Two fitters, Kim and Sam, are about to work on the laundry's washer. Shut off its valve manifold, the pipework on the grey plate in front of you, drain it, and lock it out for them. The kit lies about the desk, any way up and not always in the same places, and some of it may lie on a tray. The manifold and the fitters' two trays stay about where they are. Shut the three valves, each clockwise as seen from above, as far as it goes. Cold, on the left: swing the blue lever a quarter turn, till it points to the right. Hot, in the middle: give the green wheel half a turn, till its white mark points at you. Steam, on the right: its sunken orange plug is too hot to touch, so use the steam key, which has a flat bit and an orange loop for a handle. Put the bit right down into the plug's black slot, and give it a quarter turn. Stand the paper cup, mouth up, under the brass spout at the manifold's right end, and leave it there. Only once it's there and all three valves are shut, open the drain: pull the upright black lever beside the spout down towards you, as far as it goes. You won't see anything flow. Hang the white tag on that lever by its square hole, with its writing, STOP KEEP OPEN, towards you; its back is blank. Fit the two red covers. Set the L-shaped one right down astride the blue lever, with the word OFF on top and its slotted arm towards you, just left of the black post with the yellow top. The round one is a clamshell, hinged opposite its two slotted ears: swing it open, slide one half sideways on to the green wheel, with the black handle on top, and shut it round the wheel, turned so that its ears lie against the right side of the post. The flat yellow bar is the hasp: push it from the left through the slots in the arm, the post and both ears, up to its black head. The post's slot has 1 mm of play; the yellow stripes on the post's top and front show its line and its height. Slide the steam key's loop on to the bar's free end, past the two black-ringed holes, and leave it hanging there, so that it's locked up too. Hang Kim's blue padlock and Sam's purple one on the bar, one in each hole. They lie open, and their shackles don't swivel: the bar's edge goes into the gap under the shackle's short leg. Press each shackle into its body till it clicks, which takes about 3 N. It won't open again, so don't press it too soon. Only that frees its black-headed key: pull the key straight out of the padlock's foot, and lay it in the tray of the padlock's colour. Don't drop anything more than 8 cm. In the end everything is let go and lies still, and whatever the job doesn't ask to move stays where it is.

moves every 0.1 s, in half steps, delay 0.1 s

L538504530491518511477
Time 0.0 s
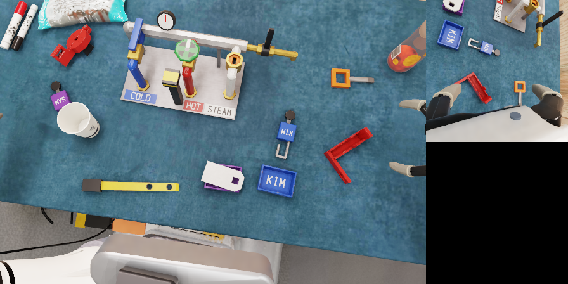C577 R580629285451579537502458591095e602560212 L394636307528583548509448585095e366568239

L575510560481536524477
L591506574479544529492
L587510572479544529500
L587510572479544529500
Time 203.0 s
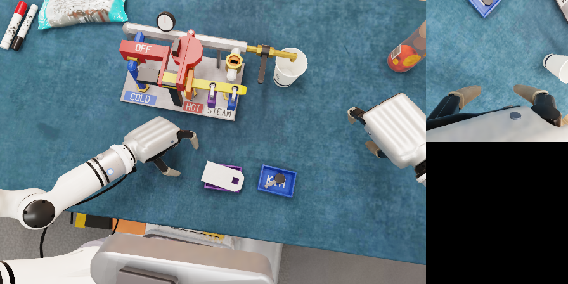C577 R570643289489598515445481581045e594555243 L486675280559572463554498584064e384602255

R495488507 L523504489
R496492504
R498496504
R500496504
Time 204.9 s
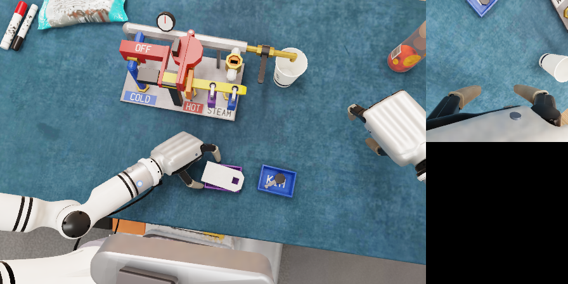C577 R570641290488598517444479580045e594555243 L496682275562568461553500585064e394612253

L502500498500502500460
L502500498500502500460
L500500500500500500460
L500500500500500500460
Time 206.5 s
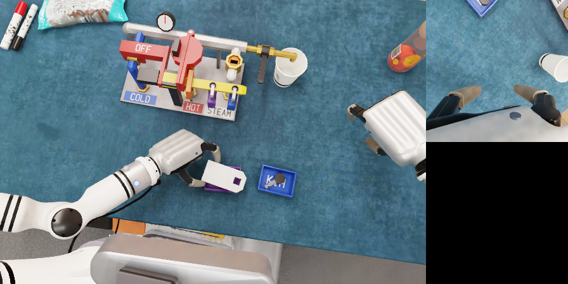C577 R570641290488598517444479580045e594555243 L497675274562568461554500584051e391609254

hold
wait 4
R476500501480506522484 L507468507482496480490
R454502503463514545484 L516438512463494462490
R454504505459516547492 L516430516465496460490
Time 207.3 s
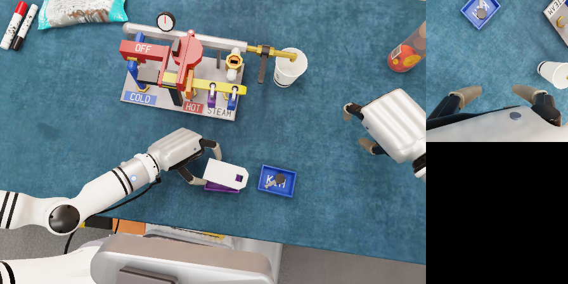C577 R565641291475597508449480584038e593554244 L498670275571555456551504586051e390608254

R456504503457516547500 L517432510465496458490
R454504503457514547500 L515436510463496460490
R454506503457514547500 L515438510461498462490
R454508503457514545500 L513444511460500464490
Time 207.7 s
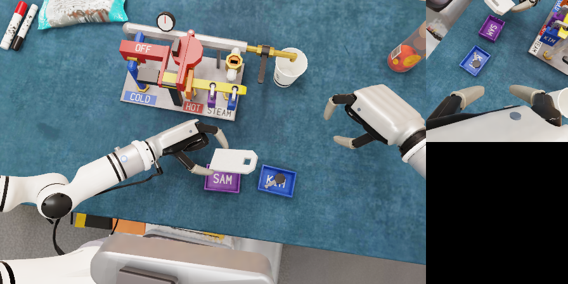C577 R555641291440578484465493594034e590553249 L502655278585513449549515586051e389604259

R452508506459514547500 L513454509456502467490
R450508506459516547500 L511464507452504471490
R450508504457514547500 L509470505451508476490
R450506504457514549500 L504482504449512480490
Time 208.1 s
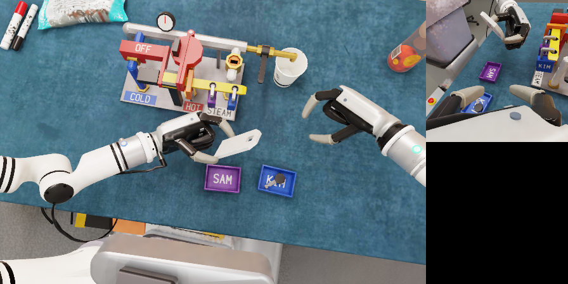C577 R544642292414542473476513596034e588558253 L504645282584472453555534577051e393600267

R450508502459514547500 L502490502450514484490
R448508500459514547500 L502496500448516486490
R448508502459514549500 L500498500448518486490
R448508502457514549500 L500502498448520488490
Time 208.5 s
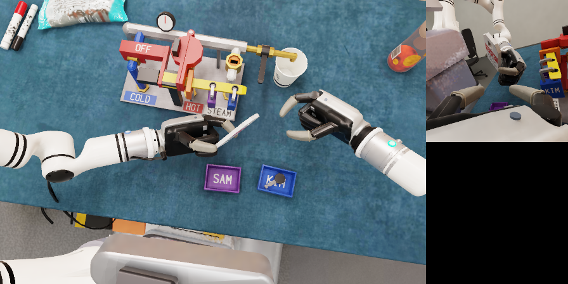C577 R533642293403498477478534591034e585566256 L504642285574442466566554553051e401596277

R448508500457514549500 L502502496448522488490
R470506498477508527500 L501502494448522486490
R492506497496500504500 L501502492448520486490
R504502502 L503500488473514491490
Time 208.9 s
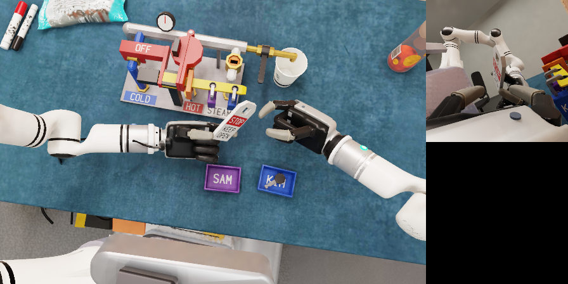C577 R524643293406468488473548584034e583575257 L503642287565425486576562519051e412596282

L502500486496508496490
L501502492
L501502492
L501500494
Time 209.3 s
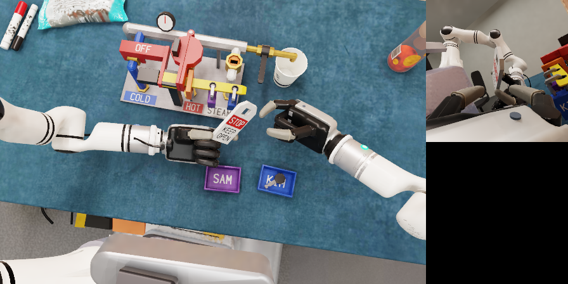C577 R525643294406468488473547584034e583575257 L503642286562422489578561511051e415598281

L501502494
L502502496
hold
hold
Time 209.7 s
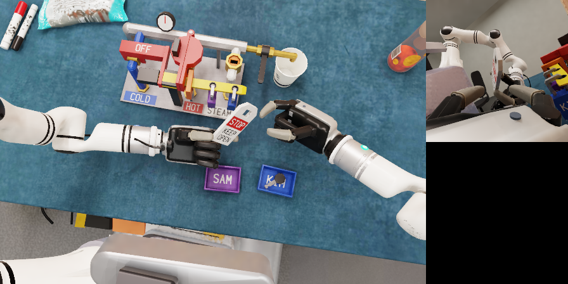C577 R525643294406468488473548584034e583574257 L503642286562422489578561510051e415598281

hold
R484494498498502500500
R468490498
R460486499498504498500
R462486500
R466486500
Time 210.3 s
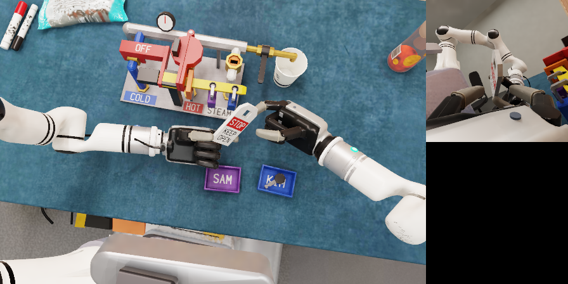C577 R519641293405469490475548584034e582572258 L504642285562422489578561510051e415598281

R472490499
R478494501
R482494500
R490496501
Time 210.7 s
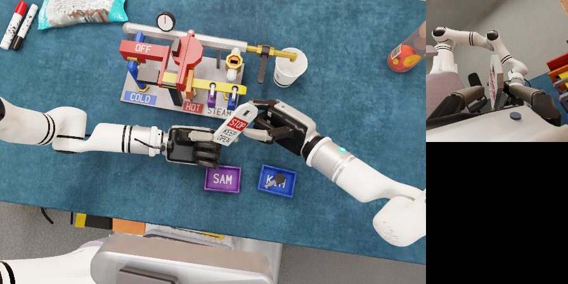C577 R513639292405469490475549584034e581571260 L504642285562422489578561510051e415598281

hold
hold
hold
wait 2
R500500500500502500469
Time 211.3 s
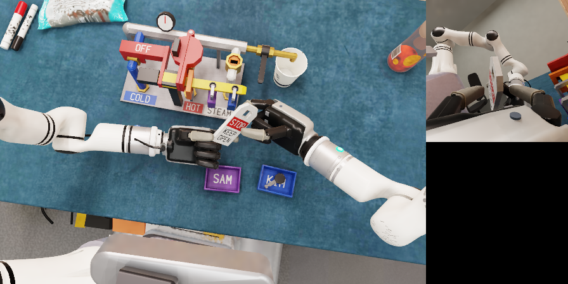C577 R512639292405469490475549584034e581570260 L504642285562422489578561510051e415598281

R500500500500502500469
hold
hold
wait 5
L500500500500500500528
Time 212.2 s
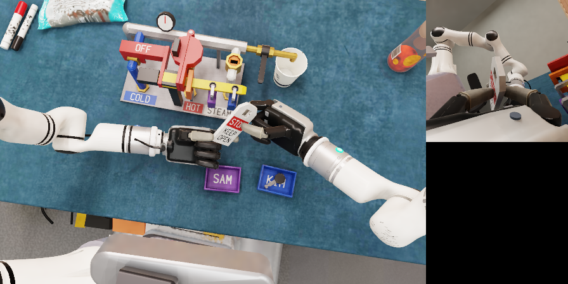C577 R512639292405469491476549584007e581570260 L504643285562422489578561510051e415598281

L500500500500500500528
L500500500500500500519
R498500496 L500500502500498500507
R498500496 L500500502500498500505
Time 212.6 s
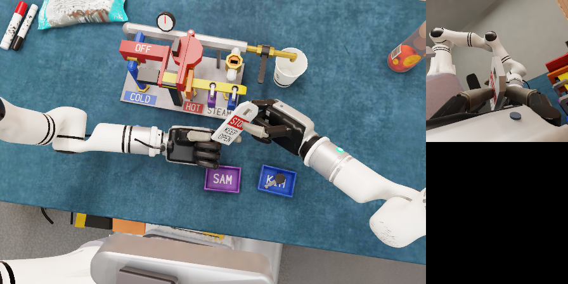C577 R512639293405469492477549584007e581570260 L504642285562422488579561510067e415598281

L498502504500498500505
L498500504
L488512503
L478524505
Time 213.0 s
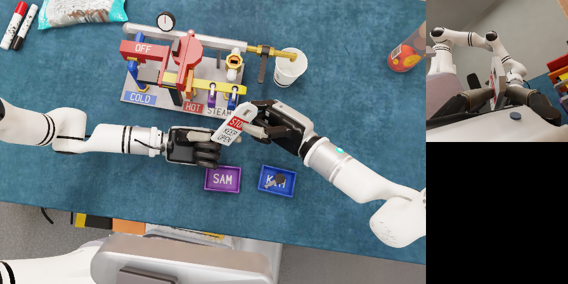C577 R512639292405469491476549584007e581570260 L503643286562422489579561511068e415599280

L464534502
L456534499
L471522497
L493506493
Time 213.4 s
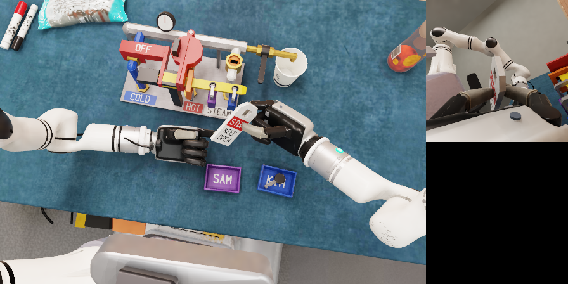C577 R512639292405469491476549584007e581570260 L496649287562422489578561511068e415604276

L501500494
hold
hold
hold
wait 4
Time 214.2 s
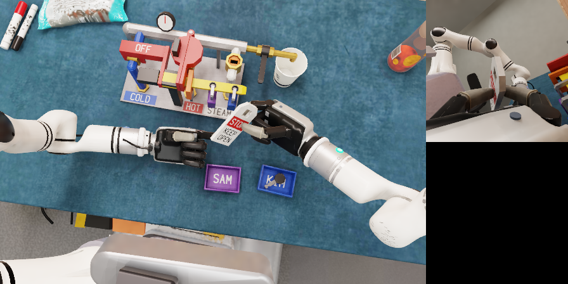C577 R512639292405469491476549584007e582570259 L496649287562422489579561511068e414603277

hold
R524496513518508478497 L468488504524504513500
R547492527535516458497 L438476505547508525500
R553486538539524455497 L422466525556508534500
R544488533539524455497 L426460521559508535500
R532490529539524455497 L426456521560508533500
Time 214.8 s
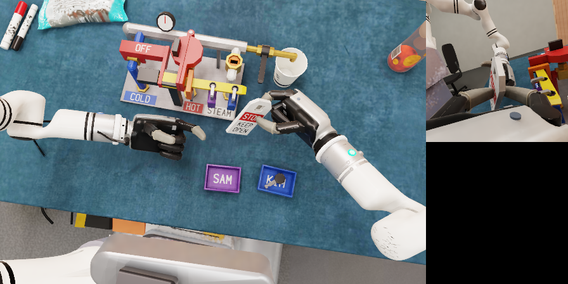C577 R520639297400502497497529596007e584568257 L485644286572442461569567528068e404585283

R523492527539524455497 L426456521560508533500
R515502526531522454497 L428456521560508533500
R520512530528522450497 L430456520560508533500
R525546543510520446497 L430460522562508531500
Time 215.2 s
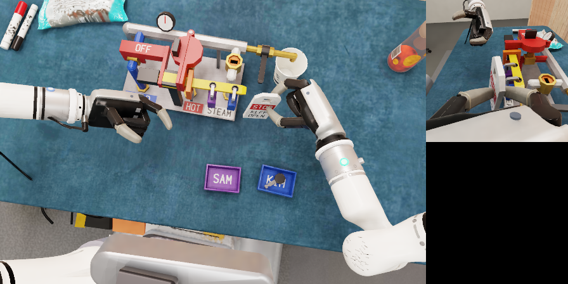C577 R526640302409539516517499598007e583574256 L469636287576484437556564553068e394556282

R531578555492520447497 L430466522562508531500
R514582555486516451497 L428474525560508531500
R497582545487512455497 L428480525560508529500
R481556528493508479497 L429488526560508529500
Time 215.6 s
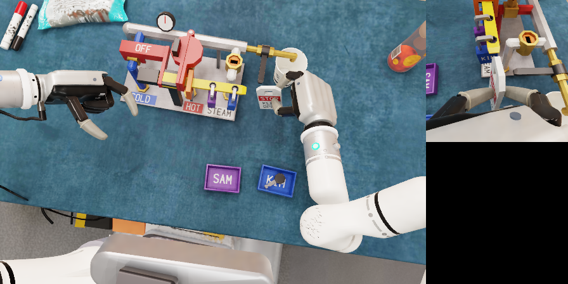C577 R531655312435572524527492596007e575581262 L455631290568532434550546574068e388537270

R478532515 L430494524560508527500
R487514508 L431502526560510527500
R494504503 L431508528557510525500
L433514530557512524500
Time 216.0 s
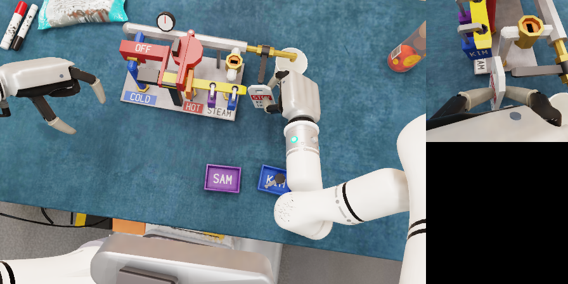C577 R528661315439576524529493595007e568586264 L440632294549573452552519583068e382531257

L435520528557514524500
L437524526557514524500
L437526526559514523500
L437528526559514523500
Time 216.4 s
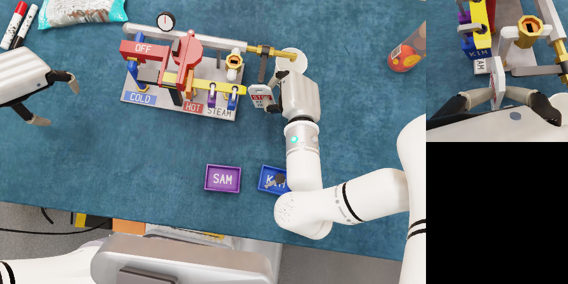C577 R528661315439576524529493595007e568586264 L425637300527595486561494579068e375538252

L437528526557516524500
L467514514531510510500
L496502502508502499500
L504496504
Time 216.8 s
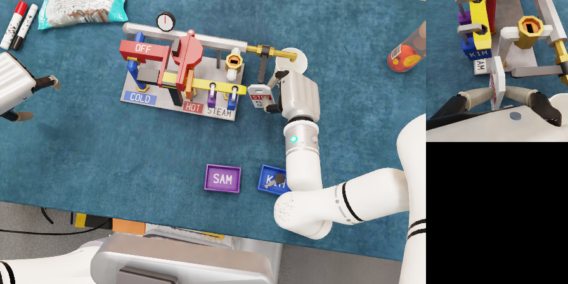C577 R528661315439576524529493595007e568586264 L415642303514598514569480569068e369549248

hold
L500498504
L500498504
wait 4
R501500510498500498497
R502500518
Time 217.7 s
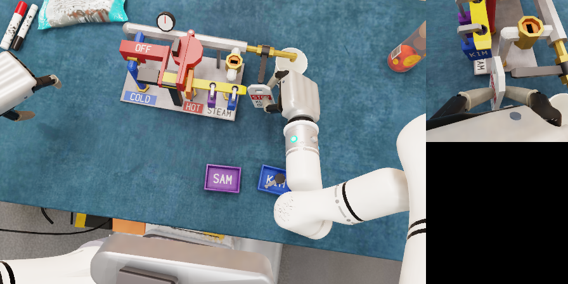C577 R527661315439576524529493595007e568586264 L415642304515598515569479569068e369549248

R504498516
R505500511
R506500513
R506498513
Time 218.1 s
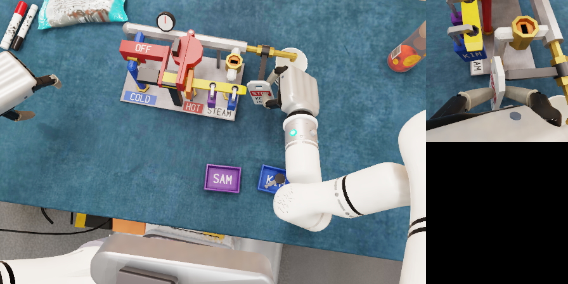C577 R528662318439576523529494596007e568585265 L415642304515598515569479569068e369549248

R505500511
R504500514
R506498513
R501498508
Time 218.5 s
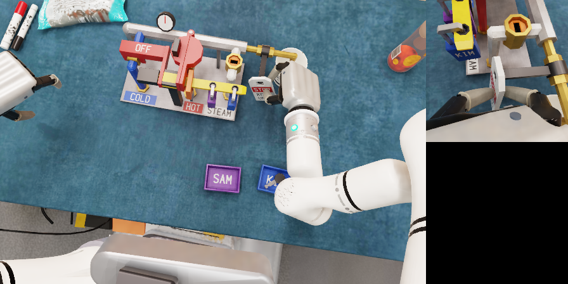C577 R528662320440576523529494595007e568584265 L415642304515598515569479569068e369549248

hold
hold
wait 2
R501500508
R504500516
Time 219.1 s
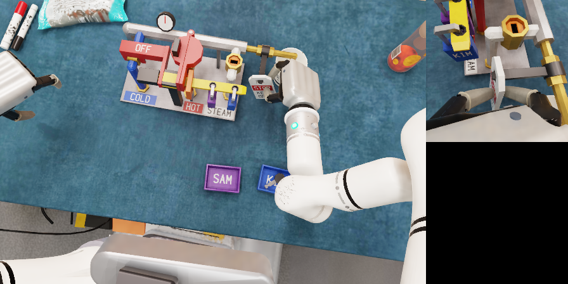C577 R528662321440576524529494595007e568584265 L415642304515598515569479569068e369549248

R504500516
R504500514
R504502514
R504500516
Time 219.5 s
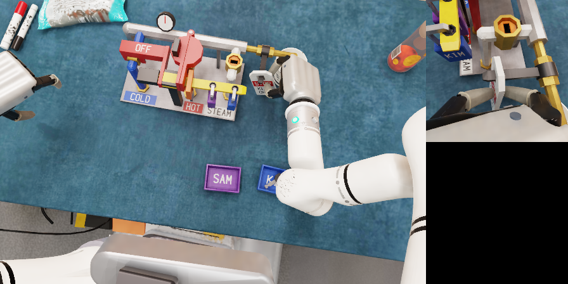C577 R529662324440576523529494595007e568583266 L415642304515598515569479569068e369549248

R501500512
R501500506
hold
hold
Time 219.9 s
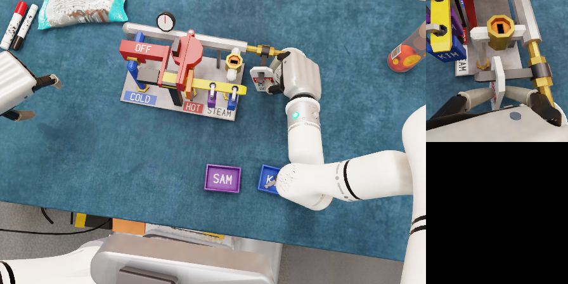C577 R529662326440576524529493595007e568582266 L415642304515598515569479569069e369549248

hold
R500500500498498502516
R500500500498498502516
R502500500500500500508
hold
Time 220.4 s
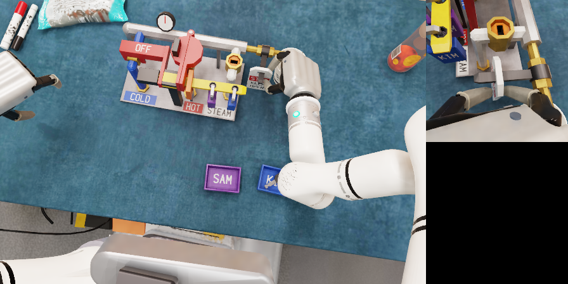C577 R529662326439576523528494596013e568582266 L415642304515598515569479569069e369549248

hold
hold
hold
hold
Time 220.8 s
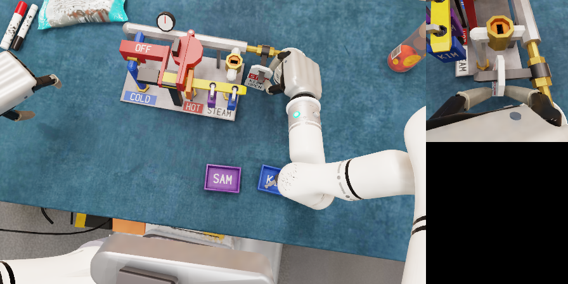C577 R529662326439576523529494596013e568582266 L415642304515598515569479569069e369549248

hold
hold
hold
hold
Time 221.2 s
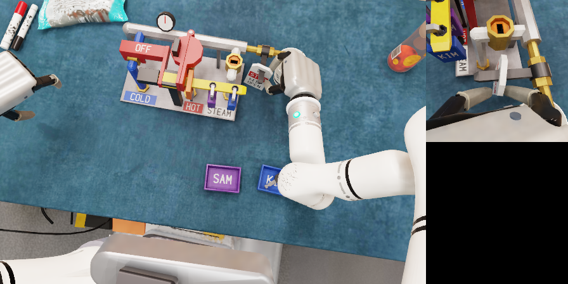C577 R529662326439576523529494596013e568582266 L415642304515598515569479569069e369549248

hold
hold
hold
hold
